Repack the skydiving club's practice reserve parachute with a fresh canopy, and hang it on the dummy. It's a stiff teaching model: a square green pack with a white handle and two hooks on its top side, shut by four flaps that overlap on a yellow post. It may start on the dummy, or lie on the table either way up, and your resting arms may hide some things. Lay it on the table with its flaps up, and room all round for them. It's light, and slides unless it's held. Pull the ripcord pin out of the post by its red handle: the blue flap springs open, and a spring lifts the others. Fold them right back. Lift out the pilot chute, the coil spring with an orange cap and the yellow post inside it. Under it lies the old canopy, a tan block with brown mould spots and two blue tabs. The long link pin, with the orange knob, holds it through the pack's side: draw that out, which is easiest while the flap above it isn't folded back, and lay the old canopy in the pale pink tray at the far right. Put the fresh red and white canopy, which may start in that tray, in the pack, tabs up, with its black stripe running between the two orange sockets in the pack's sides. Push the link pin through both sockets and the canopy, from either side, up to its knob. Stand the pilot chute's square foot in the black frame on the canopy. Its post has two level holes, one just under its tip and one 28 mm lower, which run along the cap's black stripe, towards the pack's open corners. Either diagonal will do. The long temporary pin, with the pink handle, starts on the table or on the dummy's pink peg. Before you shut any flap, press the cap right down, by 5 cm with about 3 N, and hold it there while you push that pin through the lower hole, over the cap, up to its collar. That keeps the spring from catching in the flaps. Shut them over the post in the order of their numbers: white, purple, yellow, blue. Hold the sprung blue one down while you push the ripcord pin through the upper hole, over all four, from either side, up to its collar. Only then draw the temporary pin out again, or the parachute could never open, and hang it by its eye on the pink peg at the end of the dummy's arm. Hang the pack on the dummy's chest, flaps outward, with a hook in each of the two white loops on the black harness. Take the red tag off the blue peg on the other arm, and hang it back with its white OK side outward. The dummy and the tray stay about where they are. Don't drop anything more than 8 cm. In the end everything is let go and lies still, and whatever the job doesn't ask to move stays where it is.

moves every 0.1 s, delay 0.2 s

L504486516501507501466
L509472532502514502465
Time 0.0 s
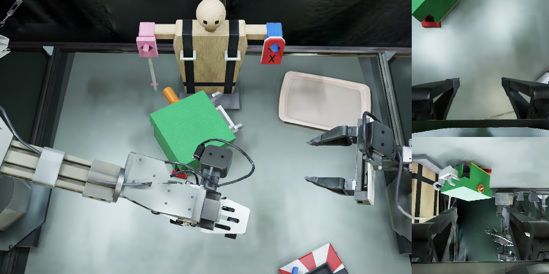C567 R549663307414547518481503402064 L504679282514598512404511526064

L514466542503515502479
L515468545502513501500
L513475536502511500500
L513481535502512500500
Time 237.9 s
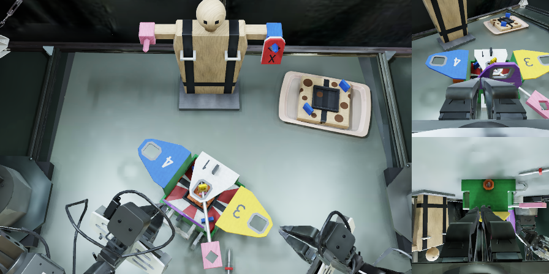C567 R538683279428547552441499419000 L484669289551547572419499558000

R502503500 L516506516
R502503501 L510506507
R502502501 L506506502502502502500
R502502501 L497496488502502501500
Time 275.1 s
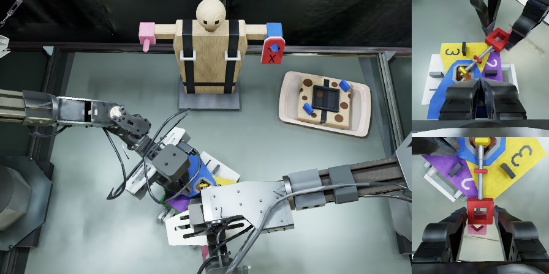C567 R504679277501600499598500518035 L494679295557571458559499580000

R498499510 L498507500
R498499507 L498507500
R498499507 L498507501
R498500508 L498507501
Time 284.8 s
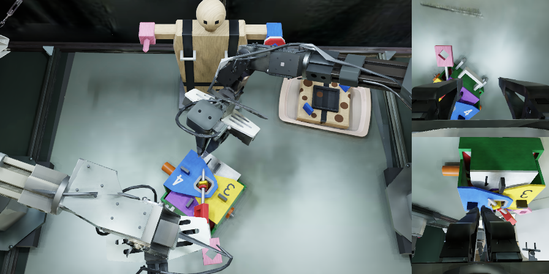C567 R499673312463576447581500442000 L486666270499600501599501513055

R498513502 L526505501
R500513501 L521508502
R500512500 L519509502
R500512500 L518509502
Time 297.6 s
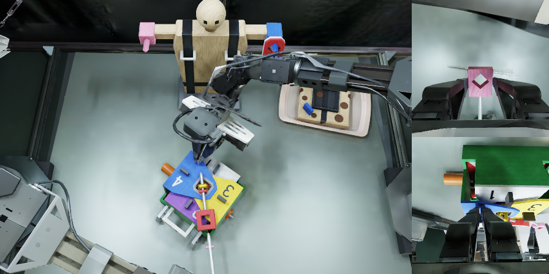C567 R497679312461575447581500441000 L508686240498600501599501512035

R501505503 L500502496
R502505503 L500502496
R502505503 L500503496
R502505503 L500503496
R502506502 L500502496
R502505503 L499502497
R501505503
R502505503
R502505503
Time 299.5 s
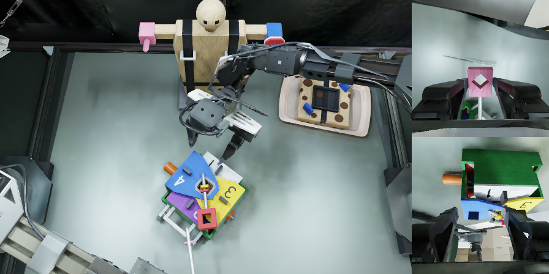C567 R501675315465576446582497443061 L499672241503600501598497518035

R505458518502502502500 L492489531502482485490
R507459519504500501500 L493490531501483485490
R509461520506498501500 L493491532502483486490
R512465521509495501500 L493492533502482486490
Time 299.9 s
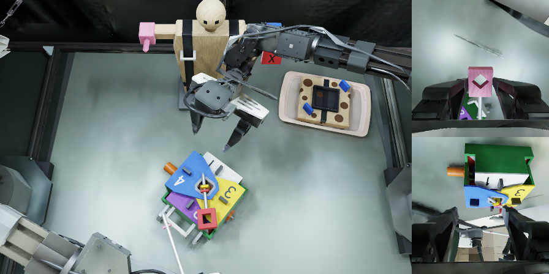C567 R504666318465577446582498443061 L495667250519598505590481538035

R514469523511494500500 L494492534502482485490
R515473523512493499500 L494492534502483485490
R515476523512493499500 L494493533502483485490
R515477523512493500500 L494493533503483486490
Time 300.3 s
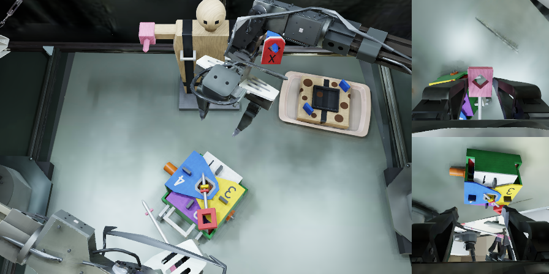C567 R508658323471582451586500450061 L493664260534593512575466557035

R515478523512493500500 L494493533503483486490
R515478522513493500500 L493494533503483486490
R516477522513493499500 L493494533503483486490
R516477522513493499500 L493494533504483487490
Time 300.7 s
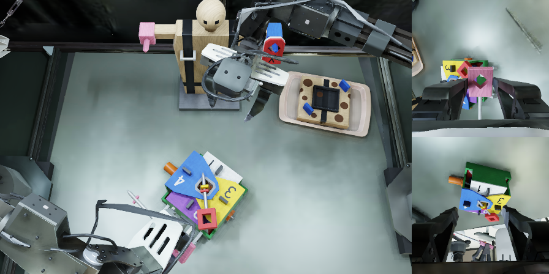C567 R513654328479589459591502459061 L491661270546586522553453571035

R516478521513492499500 L493495533504483487490
R515478521513492499500 L492495533504483487490
R515478521512493499500 L492495533504483487490
R516478520512493499500 L492494532504483487490
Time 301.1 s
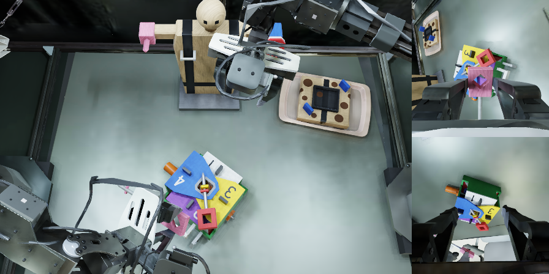C567 R519650333487594469595503470061 L489658280554576535526445580035

R516479520513493499500 L492494533504483487490
R516478520513492499500 L492494533504483487490
R516478520513492499500 L492495533504482487490
R516479519513493499500 L492494535504482487490
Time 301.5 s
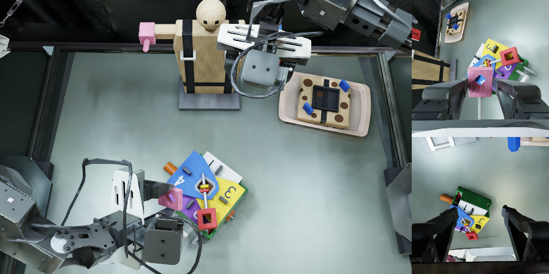C567 R524646339494598480598502480061 L487655290558566548498443582035

R516479519513493499500 L491495536504482488490
R516479518513492499500 L491494536504482488490
R516480517512492498500 L491494535505482488490
R516485521509492498500 L490494535505481488490
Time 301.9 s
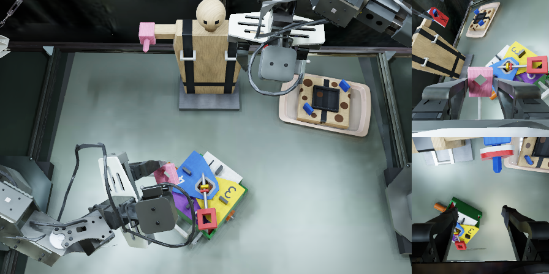C567 R529642344498600493600501491061 L485652300557556561470445578035

R516491525506493498500 L490495534505481488490
R512498529500496499500 L491496534505481488490
R509505532494500500500 L491497534505482489490
R505506525495502500500 L490497534504482489490
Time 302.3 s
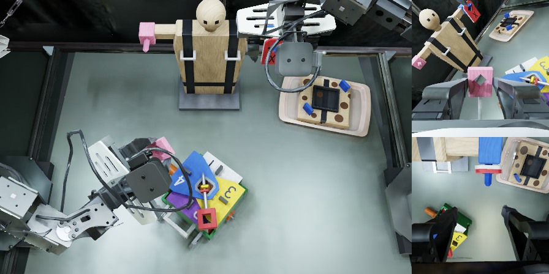C567 R533640349501600500600499503061 L482649310550545574443452567035

R503502515 L490497534504481489490
R501497508 L490496534504481489490
R501497505 L491494533505481489490
R501497505 L493493532504482488490
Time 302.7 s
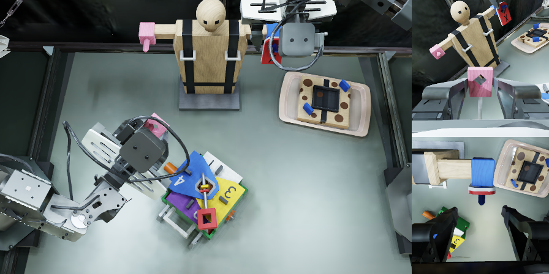C567 R535642356502600494600498502061 L479647320539537584423463552035

R501496505 L494492532504481488490
R502496505 L493492532504481488490
R501497505 L493492532504481488490
R501497505 L492493532504481488490
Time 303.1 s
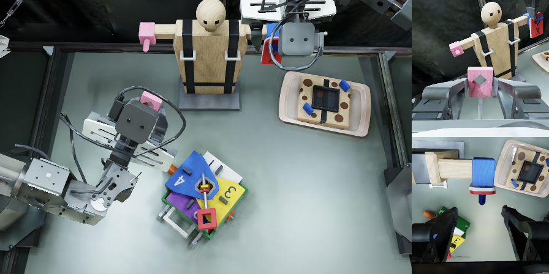C567 R535642356502600494600499502061 L477644330524531592408476532035

R502497505 L492493532504481488490
R501497505 L494496532503485490490
R501497505 L495499531503489493490
R501497505 L497501528503492496490
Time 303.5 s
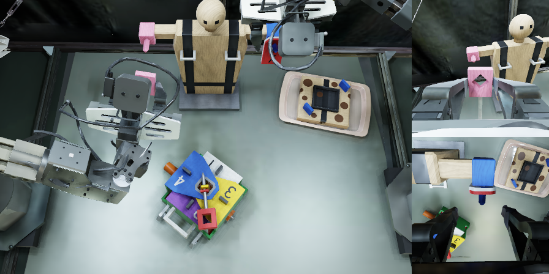C567 R535642356502600494600499502061 L474642341507527596401492510035

R501497505 L499501519503495498490
R501497505 L500502516502497500490
R501497505 L500502514
R501497505 L500503515
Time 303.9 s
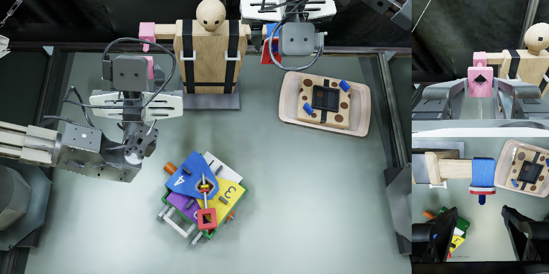C567 R535642356502600494600499502061 L473642348500526597400499500035

R501497505 L500503513
R501498504 L501503512
R502498503 L500503512
R501499502 L500503512
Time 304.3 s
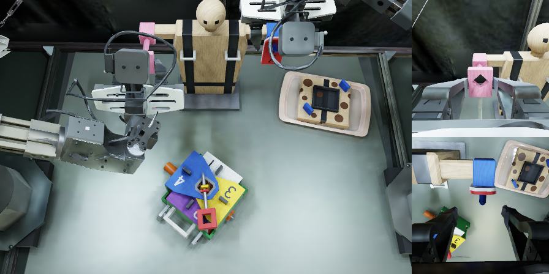C567 R535641356501600495600499502061 L473643351500526597400499500035

R501499502 L499504510
R501499502 L499503508
R502500502 L500502505
R502500502 L499502505
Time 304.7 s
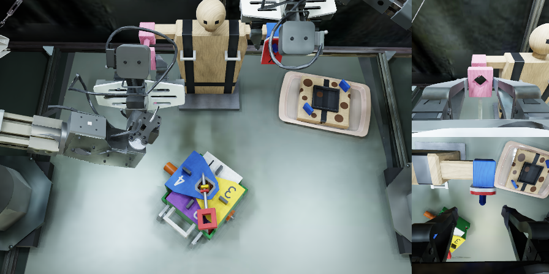C567 R535641356501600495600499502061 L473643354500526597400500500035

R501500502 L499502504
R501500502 L499502504
R501500502 L499501504
R502500502 L499501504
R502500502 L498502504
R502500501 L498501504
R502500501 L499502503
R502499501 L499502503
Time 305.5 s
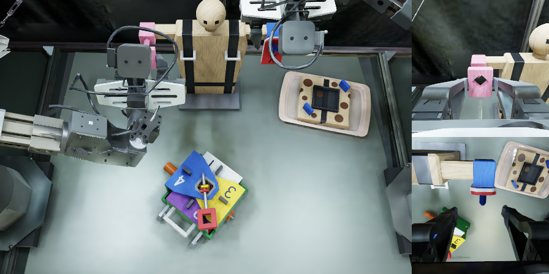C567 R535641356501600495600499502061 L473643354500526597400499500035

R502500502 L498502503
R502500501 L499502503
R502500501 L499502502
R502499501 L499502502
R502500501 L499501502
R502500501 L499501502
R502499501 L499501502
R502500501 L499501502
R501500502 L499501502
R502500501 L498501502
R502500501 L498501502
R502500502 L499502501
R502500501 L499502501
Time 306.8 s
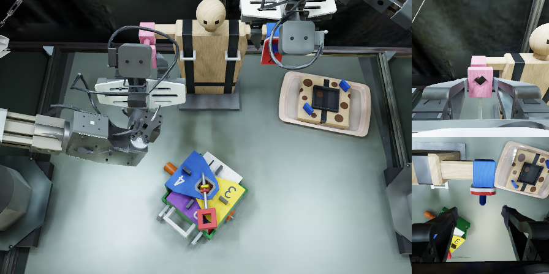C567 R535641356501600495600499502061 L473643355499525597400499500035

R502500501 L499502500
R502500501
R502500501
R502506505498501500500 L498502503
R502512508496501500500 L498502507500499499490
R502517511494501500500 L498502510
R501519511493500500500 L498503511
R500512508496500501500 L500502506
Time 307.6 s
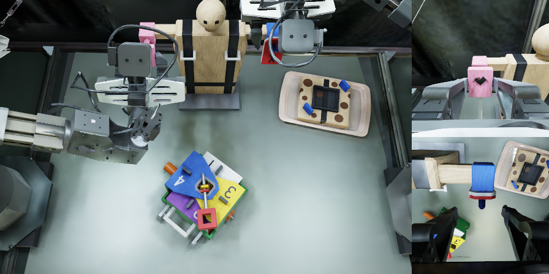C567 R535643358501600492600499502061 L473644356499524597400499499035

R500510506497500501500 L500503505
R499509505497500501500 L500503506
R500511506496500500500 L500503506
R500508505497501500500 L500502505
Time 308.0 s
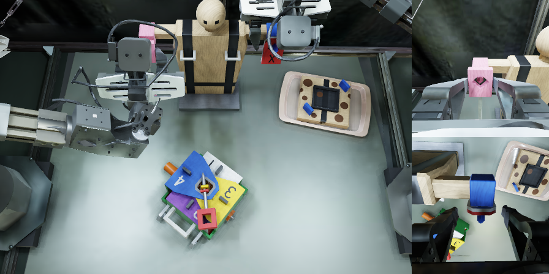C567 R535648360501599487600499503061 L473645359498524597400499498035

R500503503 L500502505
L500503506
L500503507
L500505505
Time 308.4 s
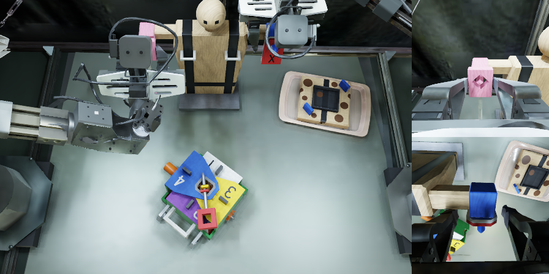C567 R535651362501599484600499503061 L473645361498524597400499498035

L500506504
L500504502
L500502502
hold
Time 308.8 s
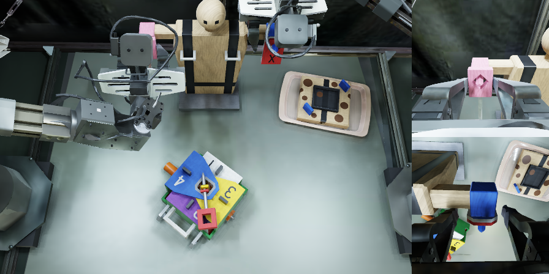C567 R535650362501599484600500503061 L473647363498524597400499498035

hold
R500500500500500500460
R500500500500500500460
R500500500500500500460
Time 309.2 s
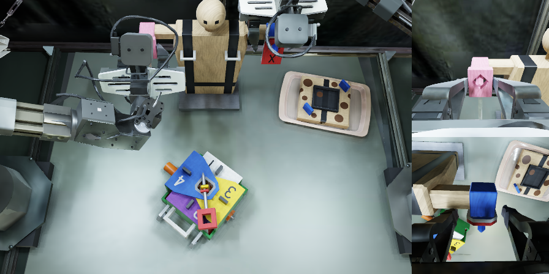C567 R535650362501599484600500502055 L473647363498524597400499498035

R500500500500500500461
R500501500500500500461
R500500500500500500461
hold
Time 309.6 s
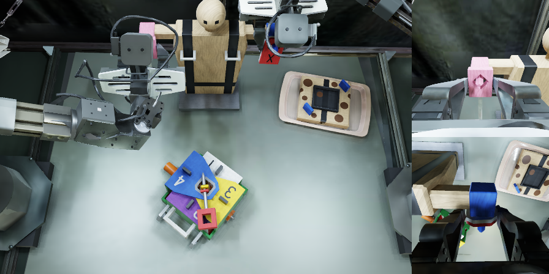C567 R535650362501599484600500502040 L473647363498525597400499499035

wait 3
R500496499
R500491497
R500490490
R500491485
R500489477
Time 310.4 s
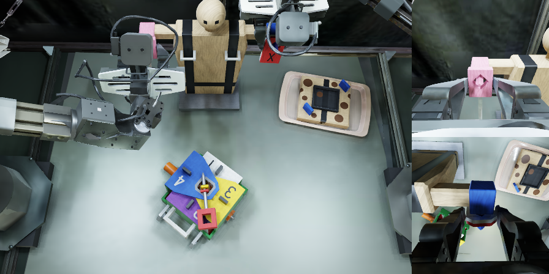C567 R535649361501599484600499502040 L473647363498525597400499499035

R499487468
R498486464500504500490
R499487464500509499490
R499490473499514498490
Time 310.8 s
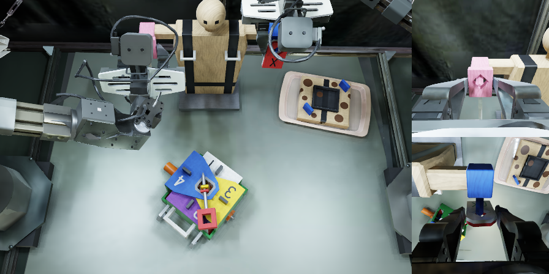C567 R536646356501599483600499500040 L473647363498525597400499499035

R499494482499518497490
R500496488499520496490
R500497489499520496490
R499496488499519496490
